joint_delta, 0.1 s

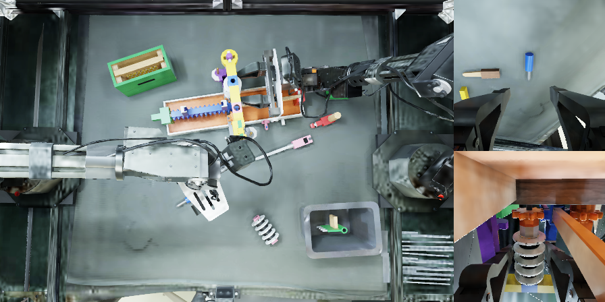R joints -43 32 37 -49 -78 16, 184 -15 92, -12 99 2, -99 -12 0, 40. L joints 0 17 -2 -13 81 -30, -47 68 122, -21 12 -97, -83 -54 12, 46. Camera -5 -7 717, 7 1 -100, 1 -100 0

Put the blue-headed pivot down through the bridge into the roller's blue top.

R500500502497505501460 L492532517496475519501
